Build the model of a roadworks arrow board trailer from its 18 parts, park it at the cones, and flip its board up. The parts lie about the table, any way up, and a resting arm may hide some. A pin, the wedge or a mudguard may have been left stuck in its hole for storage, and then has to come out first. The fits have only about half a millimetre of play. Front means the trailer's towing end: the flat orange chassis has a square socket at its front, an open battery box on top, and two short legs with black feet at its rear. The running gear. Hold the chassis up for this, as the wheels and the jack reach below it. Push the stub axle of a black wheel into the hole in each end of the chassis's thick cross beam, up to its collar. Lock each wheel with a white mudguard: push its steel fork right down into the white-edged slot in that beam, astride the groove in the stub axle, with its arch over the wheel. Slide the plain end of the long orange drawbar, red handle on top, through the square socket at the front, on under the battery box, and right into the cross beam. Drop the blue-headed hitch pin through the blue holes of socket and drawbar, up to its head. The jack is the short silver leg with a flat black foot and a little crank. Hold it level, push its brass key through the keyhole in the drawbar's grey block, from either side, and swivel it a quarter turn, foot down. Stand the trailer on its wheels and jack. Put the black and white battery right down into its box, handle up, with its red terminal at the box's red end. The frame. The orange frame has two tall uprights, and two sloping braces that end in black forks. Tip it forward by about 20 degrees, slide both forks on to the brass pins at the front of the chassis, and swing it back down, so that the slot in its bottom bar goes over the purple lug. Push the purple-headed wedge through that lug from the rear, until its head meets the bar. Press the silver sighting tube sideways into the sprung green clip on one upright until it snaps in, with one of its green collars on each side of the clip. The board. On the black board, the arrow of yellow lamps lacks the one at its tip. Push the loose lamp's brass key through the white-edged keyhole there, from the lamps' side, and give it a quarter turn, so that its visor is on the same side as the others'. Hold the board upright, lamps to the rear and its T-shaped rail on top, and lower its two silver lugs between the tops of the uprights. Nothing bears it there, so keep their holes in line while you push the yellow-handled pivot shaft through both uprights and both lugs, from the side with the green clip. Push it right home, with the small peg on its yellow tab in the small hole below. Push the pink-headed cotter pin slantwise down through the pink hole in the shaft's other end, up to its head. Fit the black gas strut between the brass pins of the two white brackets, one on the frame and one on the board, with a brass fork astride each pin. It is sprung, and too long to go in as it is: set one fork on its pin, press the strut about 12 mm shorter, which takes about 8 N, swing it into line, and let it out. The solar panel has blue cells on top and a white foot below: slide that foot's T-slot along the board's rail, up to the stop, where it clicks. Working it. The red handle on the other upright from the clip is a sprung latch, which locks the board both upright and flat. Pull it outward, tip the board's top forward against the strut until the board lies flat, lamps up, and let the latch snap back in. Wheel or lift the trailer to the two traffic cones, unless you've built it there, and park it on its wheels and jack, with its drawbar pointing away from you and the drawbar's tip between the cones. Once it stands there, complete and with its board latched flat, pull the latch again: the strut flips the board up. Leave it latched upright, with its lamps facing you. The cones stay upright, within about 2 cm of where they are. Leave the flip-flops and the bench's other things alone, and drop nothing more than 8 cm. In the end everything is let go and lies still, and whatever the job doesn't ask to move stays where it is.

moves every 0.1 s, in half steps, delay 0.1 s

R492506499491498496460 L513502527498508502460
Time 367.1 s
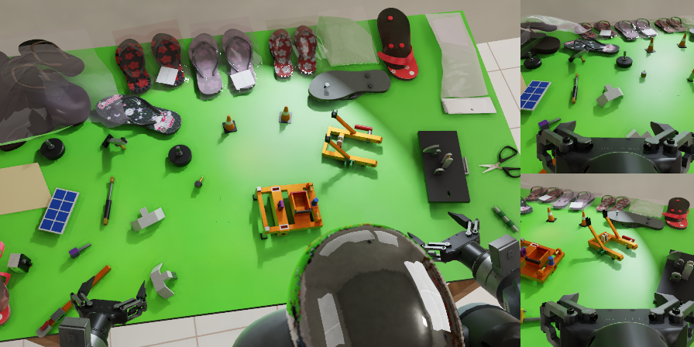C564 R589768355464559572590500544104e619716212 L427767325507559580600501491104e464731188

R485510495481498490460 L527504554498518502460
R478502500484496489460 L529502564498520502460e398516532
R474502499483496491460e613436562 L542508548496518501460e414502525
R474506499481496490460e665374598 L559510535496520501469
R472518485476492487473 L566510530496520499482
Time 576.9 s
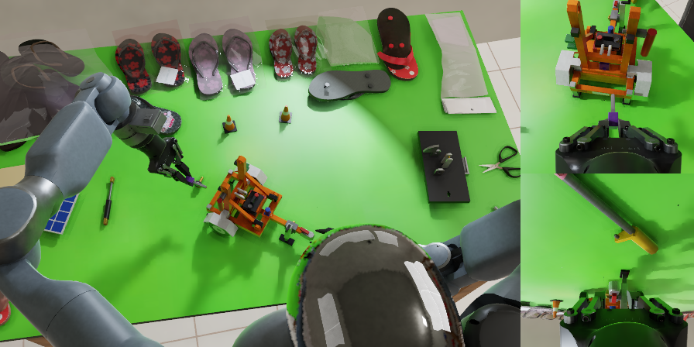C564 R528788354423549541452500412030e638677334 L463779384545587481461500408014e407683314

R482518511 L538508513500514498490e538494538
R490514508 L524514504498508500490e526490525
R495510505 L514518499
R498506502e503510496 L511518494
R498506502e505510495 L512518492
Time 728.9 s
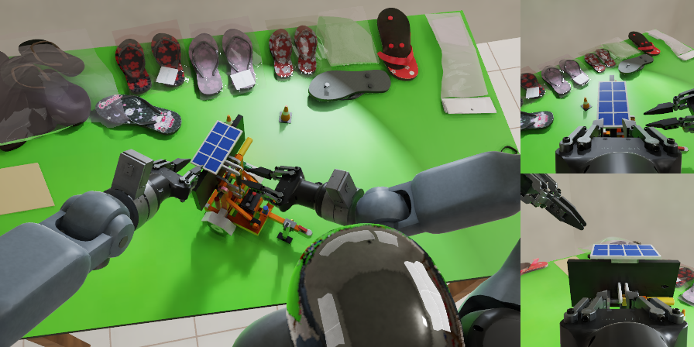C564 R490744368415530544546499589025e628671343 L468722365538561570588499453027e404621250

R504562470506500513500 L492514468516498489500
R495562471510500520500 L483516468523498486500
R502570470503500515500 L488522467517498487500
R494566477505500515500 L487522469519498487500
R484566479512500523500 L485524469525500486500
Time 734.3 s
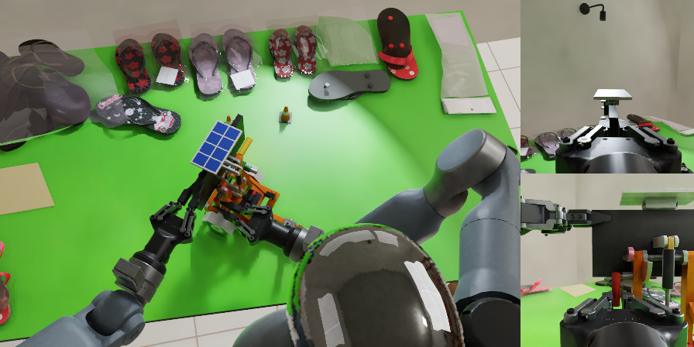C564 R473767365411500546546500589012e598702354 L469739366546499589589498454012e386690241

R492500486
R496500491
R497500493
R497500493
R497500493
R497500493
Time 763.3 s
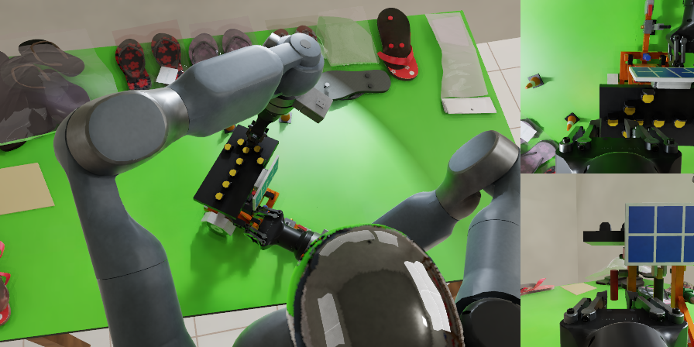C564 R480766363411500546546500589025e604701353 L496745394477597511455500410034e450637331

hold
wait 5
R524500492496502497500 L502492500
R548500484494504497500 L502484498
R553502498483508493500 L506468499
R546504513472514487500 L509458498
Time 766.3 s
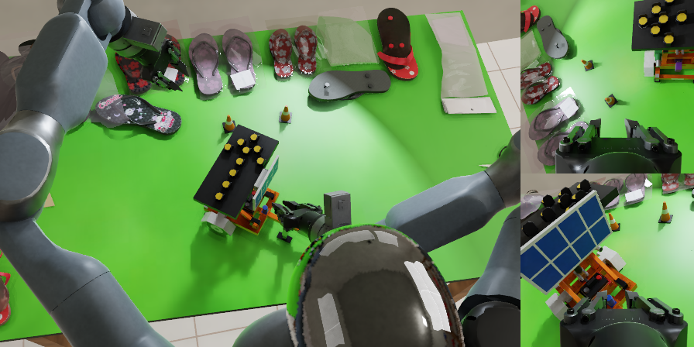C564 R510772367460571559592530526025e618684350 L459733421536592516464530412035e417654321

R503490484478520490500e461482523 Le508484501
R505490485479522490500
R505494485479524490500
R505498485479526490500
R505498485481526490500e451480521
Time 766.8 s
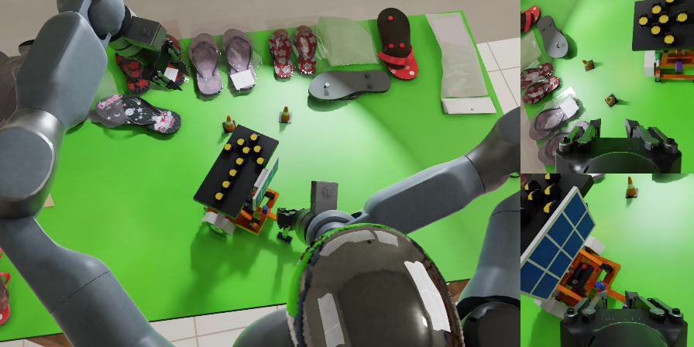C564 R513771362481585548597523499025e608681355 L459733421536592516464530412035e418652321

R505502485481526490500e447476521
R506502491484526489500
R501508492484528489500
R496512489482530488500 Le508488501
R491518484481530490500 Le508488501
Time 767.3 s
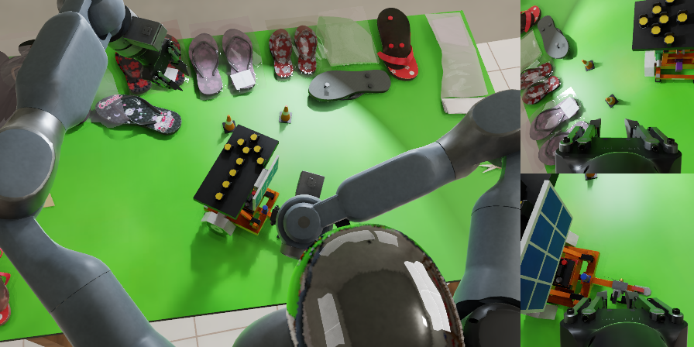C564 R515773356501594534595510471025e597680359 L459733421537592516464530412035e418652321

R486518485483526493500
R490514490489516494500e468504506
R494514499494508497500e481502505
R497516504498504498500
R498516502496504497500
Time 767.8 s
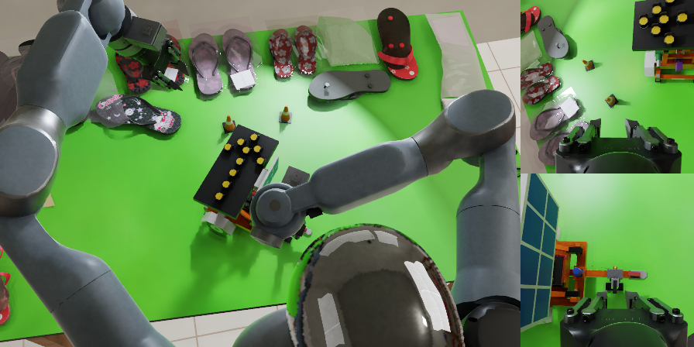C564 R513777355509596525590503457025e590683360 L459733421536592516464530412035e419650321

R496514497
R498514500498504500500
R498514498
R498514498498504500500 Le508490501
R496510499 Le510488502
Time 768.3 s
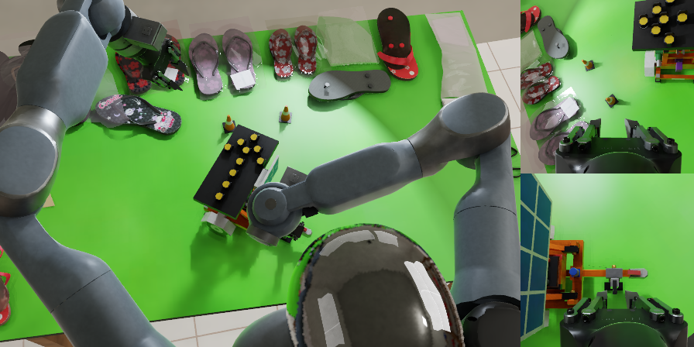C564 R513780354511597523589501455025e589685360 L459733421537592516464530412035e419650321

R498506500
hold
hold
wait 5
R501518504
R502534509
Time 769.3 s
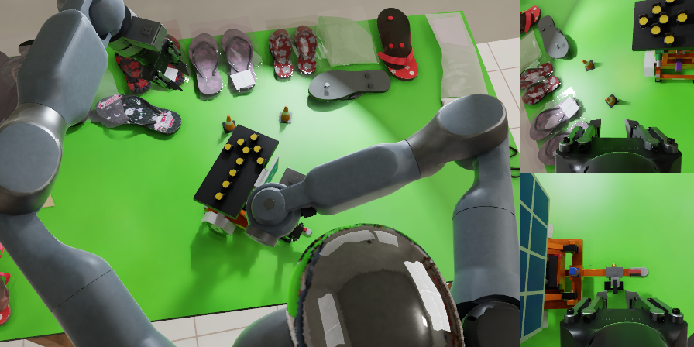C564 R513782354510597523589501454025e589686360 L459733421536592516464530412035e420649321

R506542509
R504538509498502500500
R505526507
R504520509
R505518507
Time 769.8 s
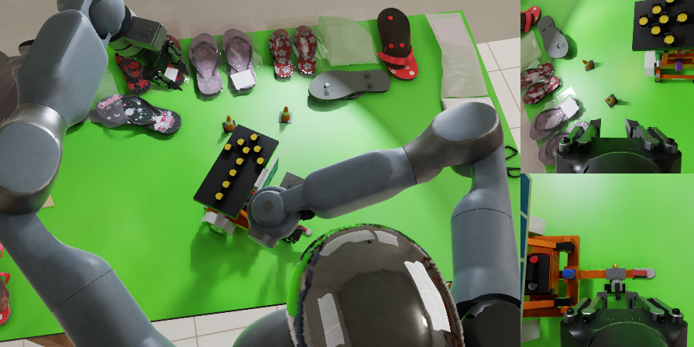C564 R513790356511597522589501454025e589691359 L459733421536592516464530412035e420649321

R505518507
R505514507
R505512507
R505510507
R503510507
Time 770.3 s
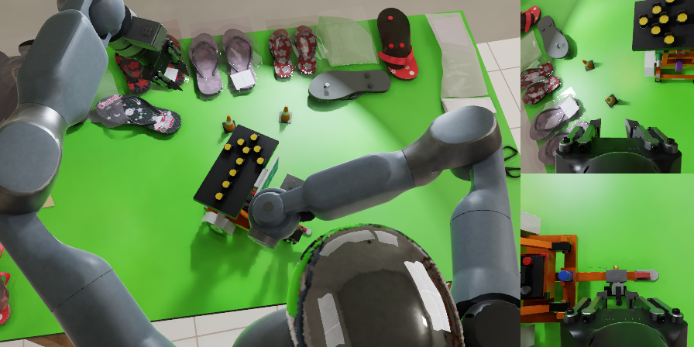C564 R514794357511597521589500454025e589693359 L459733421536592516464530412035e420649321

R503510507
R503508505
R504504503500500500475
R502502502500500500475
R501500504502500500485
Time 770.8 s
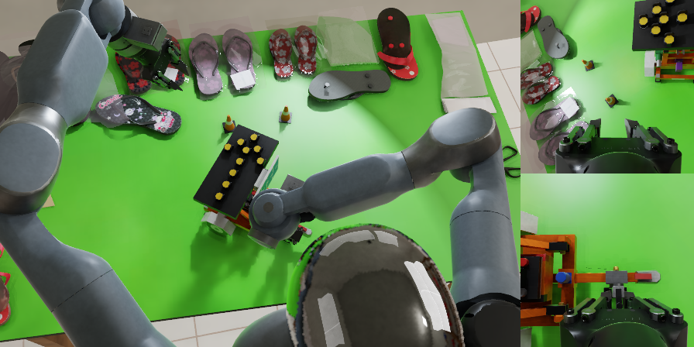C564 R514796357511597521589500454012e589694359 L459733421536592516464530412035e420649321

R501500504502500500489
R501500504500500500489
R501500504500500500489
R501500504
R501500504
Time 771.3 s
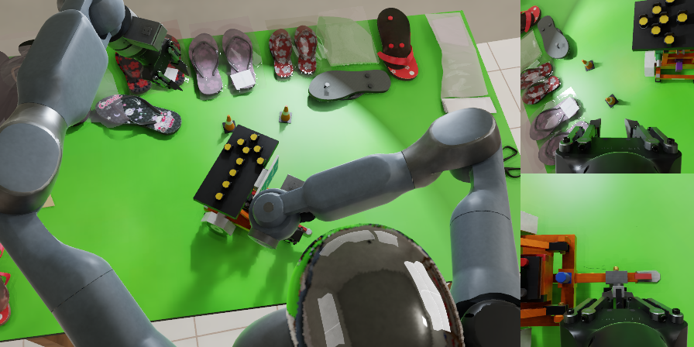C564 R514796357511597521589500454012e590693359 L459733421536592516464530412035e420649321

R501500504
R501500504
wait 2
R502496500499500496490
R500490498497500493490
R520492512499484496490
R537492529500466500490
R552494538500462500490
R552492536500462498490
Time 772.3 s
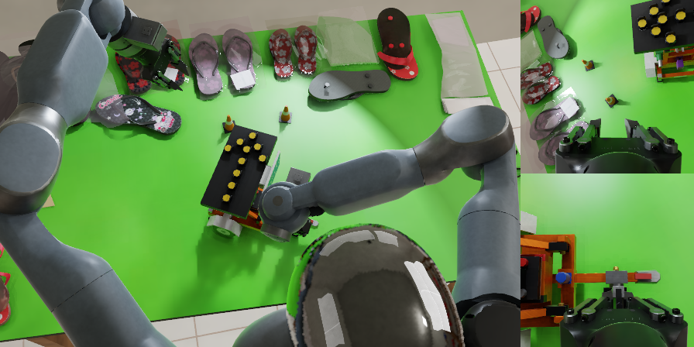C564 R521795362509597522596498472012e597689357 L459733421536592516464530412035e420649321

R554492540502464500490e561450487
R555492543502464500490e563450481
R556492547502464498490
R552494548500464498490
R545492555500464500490
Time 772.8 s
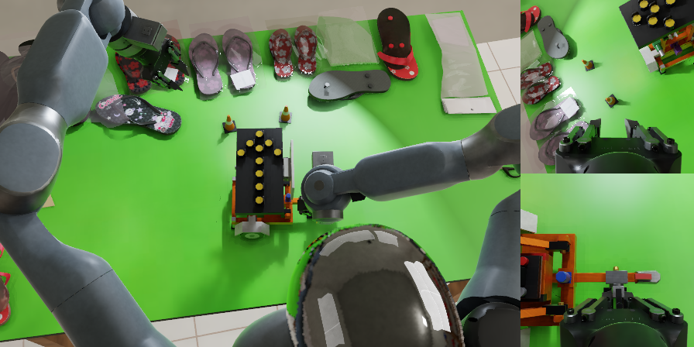C564 R534795373501597524600498506012e613680353 L459733421536592516464530412035e420649321

R542492561502464500490
R533492563502464498490
R525494564502464498490
R512492565502464500490
R506492566502464500490
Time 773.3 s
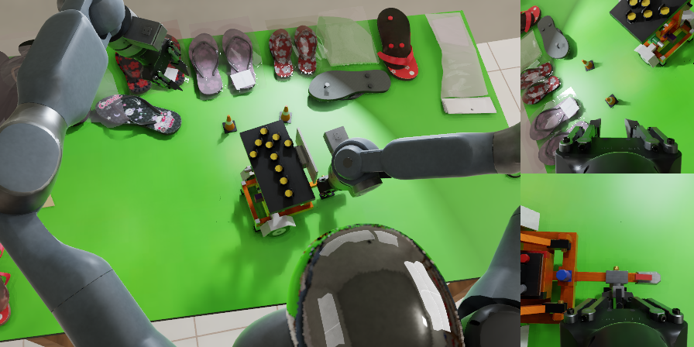C564 R541795388492597522591498541012e619674349 L459733421536592516464530412035e420649321

R496492564502464498490
R489492561502464498490e464462520
R477492557502464500490e451454525
R475492556502464498490
R473492556502464498490
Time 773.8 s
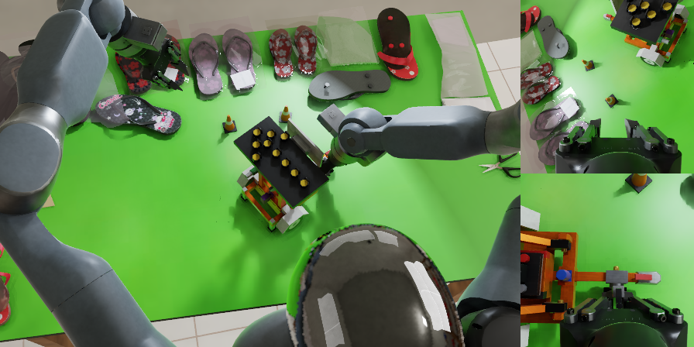C564 R538795401485597518572498570012e612667352 L459733421536592516464530412035e420649321

R466492551502464500490e436468525
R461492546502462500490e424460525
R459492545504462499490
R459492543504464499490
R456492541504462501490e419478518
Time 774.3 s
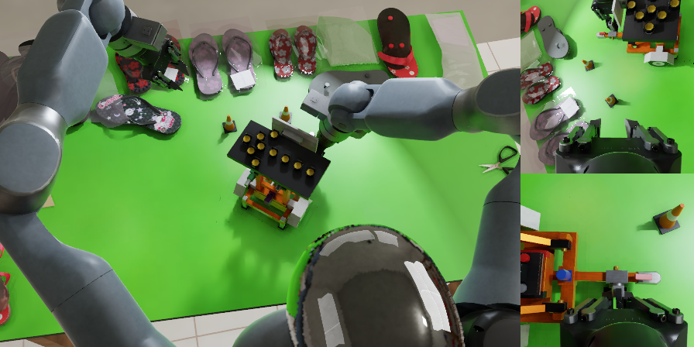C564 R529795410480597512543498590012e597663358 L459733421536592516464530412035e420649321

R449494533502462500490e414482516
R451492534502462498490
R451492536504464499490
R449494535504464501490
R445494534502462500490
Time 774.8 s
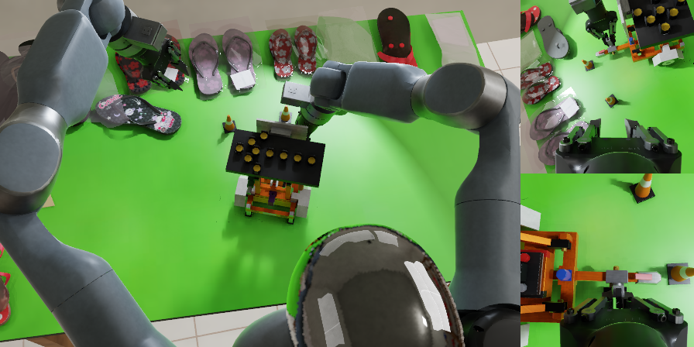C564 R517795417477597504509498600012e580664361 L459733421536592516464530412035e420649321

R449496533502468500490
R464494530504480501490e473532503
R474494530504486501490e485532503
R473492527502488502490
R473492527504488501490
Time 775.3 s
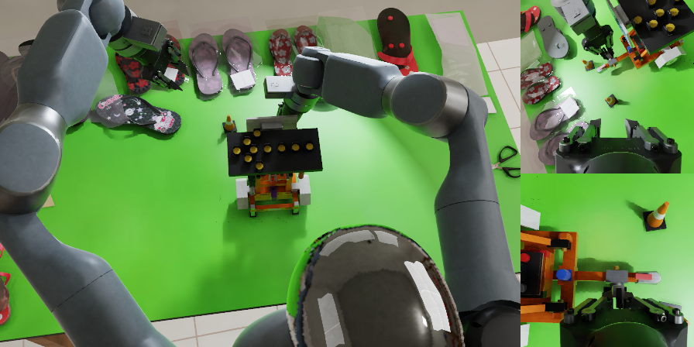C564 R509795421477597498488499599012e571671362 L459733421536592516464530412035e420649321

R478492522504490501490
R480492519502492502490e490524500
R483492517502494502490e496524499
R483492517502496502490
R485492516502494500490
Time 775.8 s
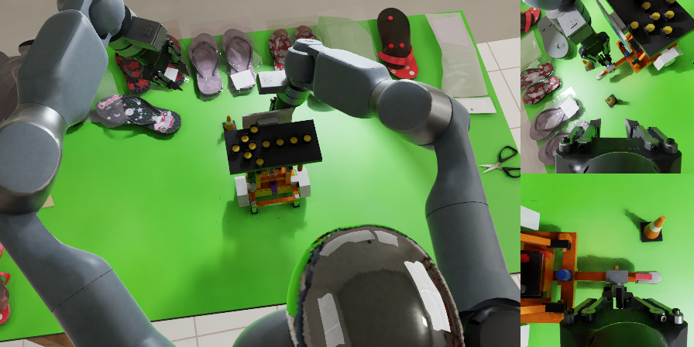C564 R506795424477597497482499598012e567677362 L459733421536592516464530412035e420649321

R486496510500496500490
R490502508498500502490
R493500507e496520499
R493500505
R494500501
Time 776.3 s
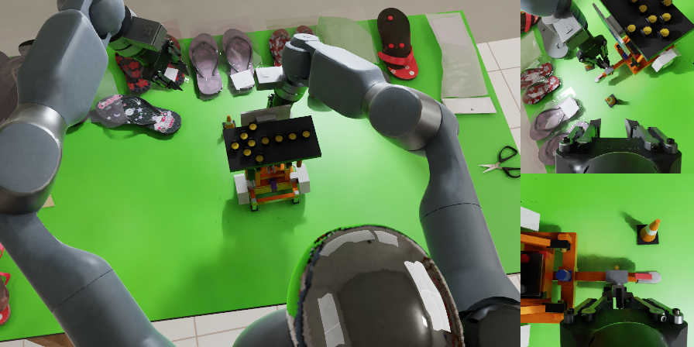C564 R505795426477597495480500598012e564680361 L459733421536592516464530412035e420649321

R496500499
R496500499
R496500499
R496500499
R496500499
R496500499
R496500499
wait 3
R496500499500498500519
R498500500500498500519
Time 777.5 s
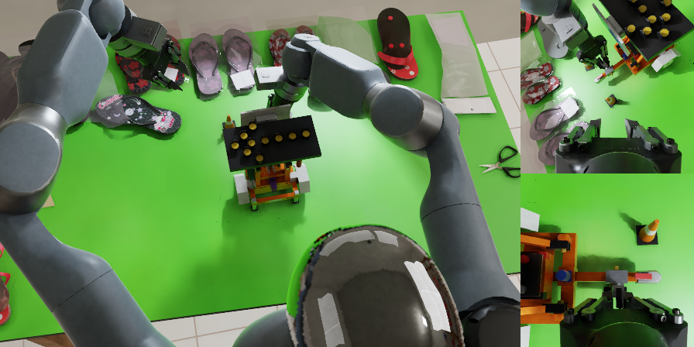C564 R504795426476597496480499598014e565680361 L459733421536592516464530412035e420649321

R500500500500500500516
R504500501500500498505
R504500499
hold
hold
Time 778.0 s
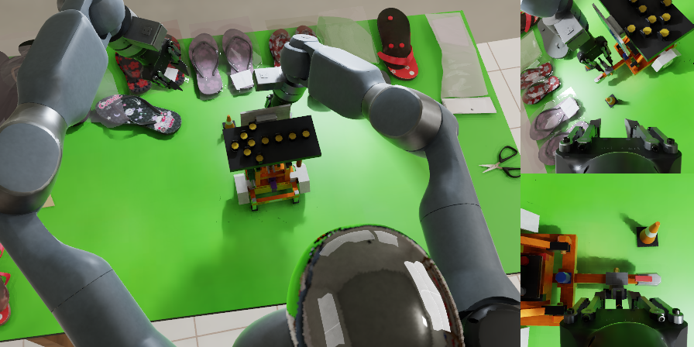C564 R504796426476597496479499598030e564680361 L459733421536592516464530412035e419649320

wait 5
R502492500 L513520482494494487494
R502484500 L527540464488486475494
R504488503 L514538468489490484495
R506478501 L522534468491494484500
R508466499 L531536463490490478500
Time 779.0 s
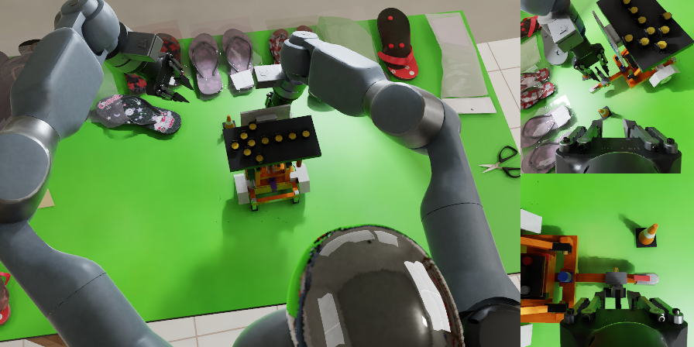C564 R505793425477597496479500598030e566678362 L464738416548587514475529408029e414654318

R507464503e526486503 L520546459489490484500
R524480502497502504494e542498502 L526544460491490484500
R541494499496502509494 L534542458490488478500
R549504501497502507500 L526546456487490481500e468544478
R543494490497500516500 L528544458489492482500e471546478
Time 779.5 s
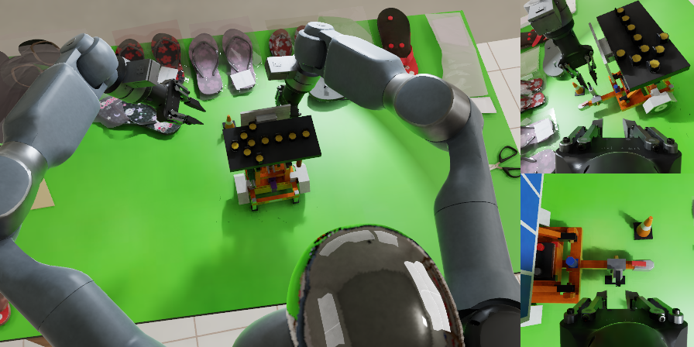C564 R513788427474596495480500598025e577675362 L469750406560579512489522403028e407661313

R539482479496500524500 L536542458492490478500
R545482478494502523500 L530548457490490480500
R529480473493500525500 L533546455489490482500
R526478468495500528500 L536544460490488480500
R529480473496502524500 L534546458490490480500
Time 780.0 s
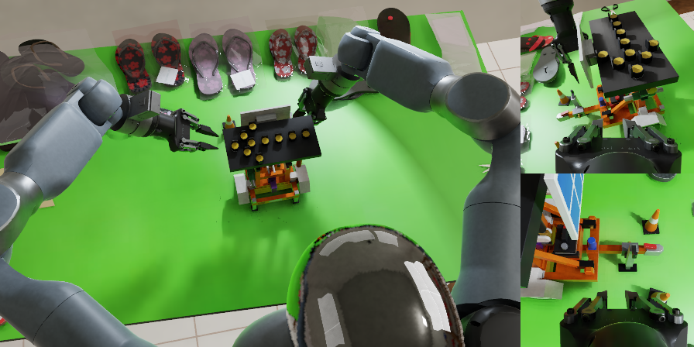C564 R522783421454588491480499598025e595674359 L478760397573567513503515401028e402671308

R524480470494500523500 L536548460489490482500
R518476467495500528500 L540546463490490480500
R526482468493502525500e566520474 L540546463490490480500e489556484
R525484466493502525500 L541548467489490482500e492558486
R518480467495500526500 L548546474489490482500
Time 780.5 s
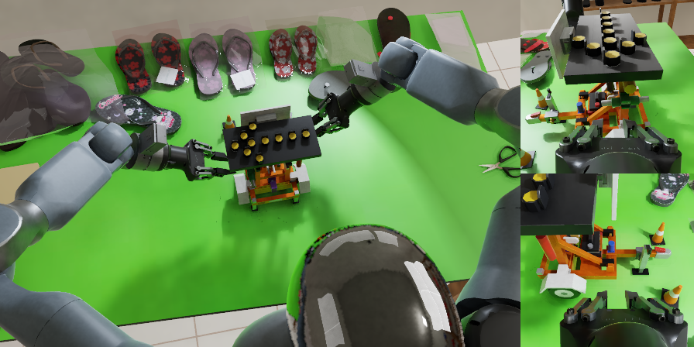C564 R528777414435575488480499598025e612676353 L487773388582555515515505401028e400682306

R521482465494500523500 L551544477491490482500
R520478459493500529500 L553542489496494489500
R523474453491502535500 L557538500
R525478452491502537500 L543520508
R515476452491502537500 L519510506
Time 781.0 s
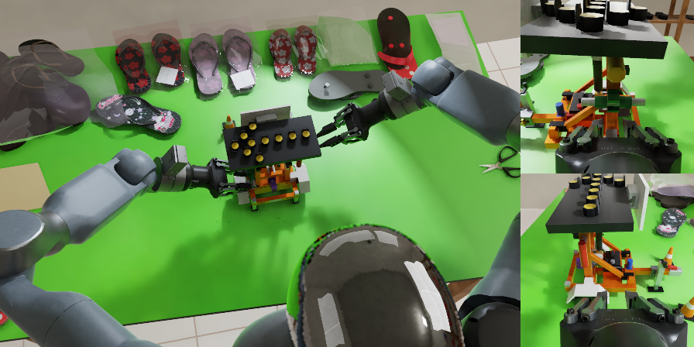C564 R533770403417553484480499598025e624681346 L501782386586549516518500402028e402691308

R507490471494502521500 L503506507e500514498
R503492474494500519500e507508493 L502502502500500500472e499512496
R495482471495500526500e505512493 L498500500500500500472
R504498470494502519500 L496500501500500502483
R497502481496502511500 L496502501500500502486
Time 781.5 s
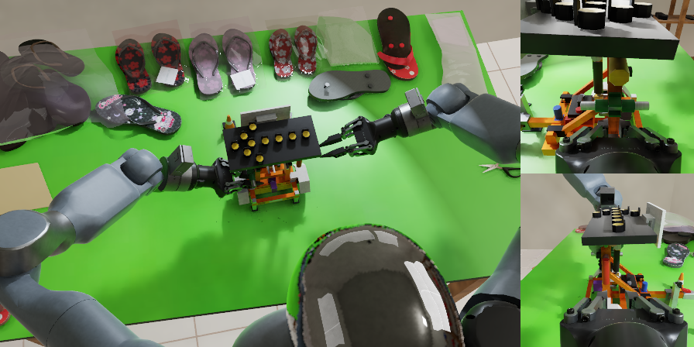C564 R534766395407533482481500598025e628686343 L501782386586549516519500402015e403692309

R486502489499500508500 L496502499500500500486
R481500492499500506500 L496502499500500500486
R485504493499500506500
R489502496
R491504494499500504500e493496507
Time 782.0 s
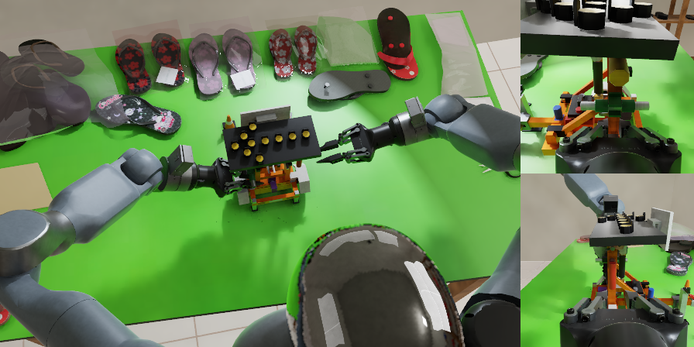C564 R531767393406529481480500598025e628688342 L501782386586549516519500402015e403692309

R489500496e493496507
R489502496500500502500
R492498499
R496500499
hold
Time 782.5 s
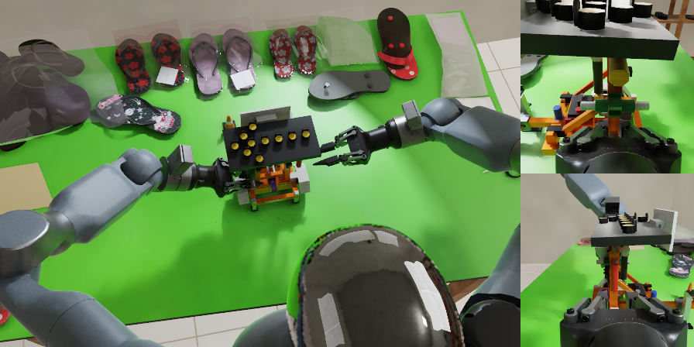C564 R529767392406527481480500598025e627688343 L501782386586549516518500402015e403692309

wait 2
R484504497
R473506493498502502500
R478506488
R483508491
R483508495
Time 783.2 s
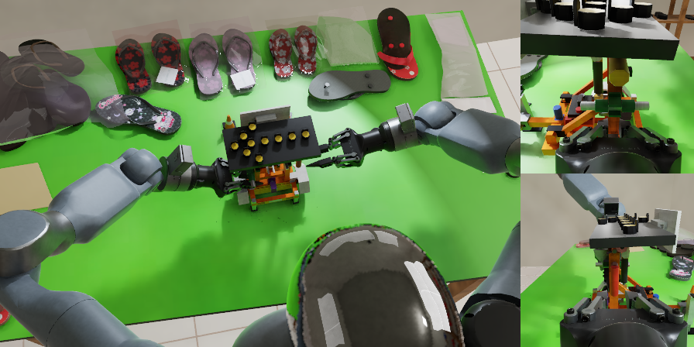C564 R525768391405526482482500598025e626689344 L501782386586549516518500402015e403692308

R481506492
R487508494
R489508494
R491506494
R491506494
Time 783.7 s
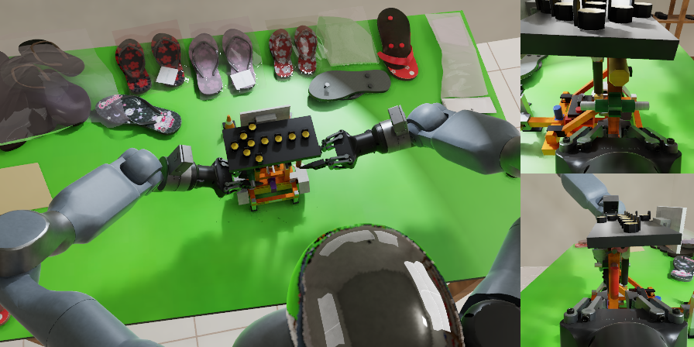C564 R521768390405526482481500598025e624689345 L501782386586549516518500402015e403692308

R491506496
R493506495
R497504495500500500476e495492505
R499504496500500500476e495492505
R498500500500500498486
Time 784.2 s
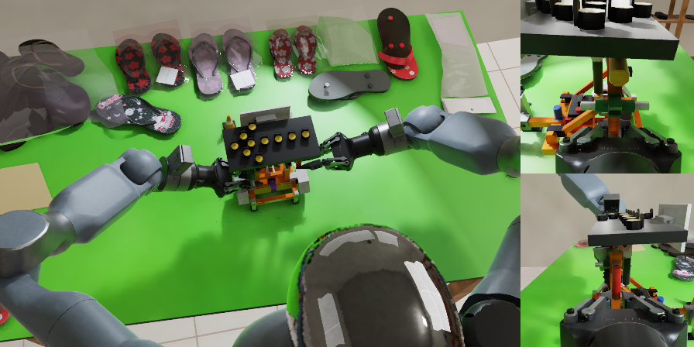C564 R519770390405526482482501598012e623689345 L501782386586549516519500402015e403692308

R500498500500500500489
R500498500500500500489
R500500500500500500489
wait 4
R506500501
R510500502
R512500502
R514500503
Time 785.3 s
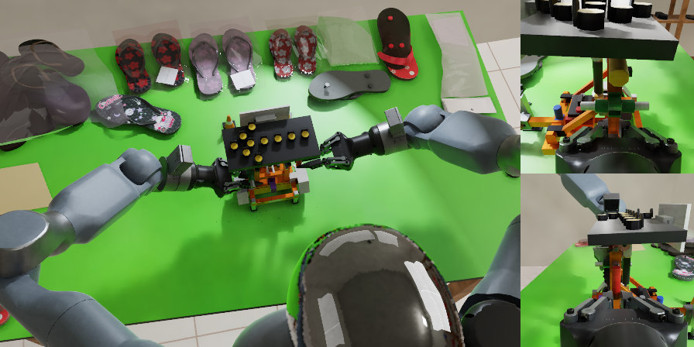C564 R520769390405526482481501598012e623689346 L501782386586549516519500402015e403692308

R516500503
R514500503
R510500502
R508500501
R508500501
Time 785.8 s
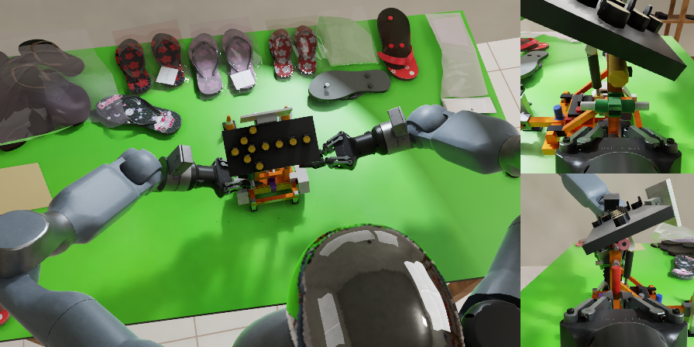C564 R521769390405526482481501598012e623689345 L501782386586549516519500402015e403692308

R508500501
R508500501
R506498501
R506498501
R506500501
